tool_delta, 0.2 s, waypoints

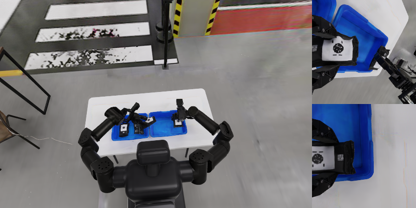R 168 1303 621, -1 96 27, 100 0 4, 65. L -74 1274 578, 80 60 -1, 29 -39 -87, 61. Camera 1422, -1 86 51, 100 1 0

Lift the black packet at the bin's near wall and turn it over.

R497452502501500499459 L502497473494517482460
